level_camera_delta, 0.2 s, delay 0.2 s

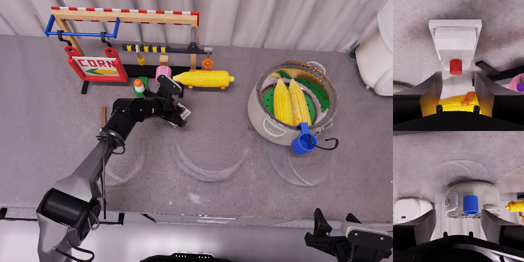R 328 600 52, 12 58 81, -99 0 15, 68. L -51 712 402, 44 76 48, -73 -1 69, 41. Camera 772, 2 91 40, 100 -2 0

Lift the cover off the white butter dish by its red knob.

R500500500500500500501 L501509501500500501499
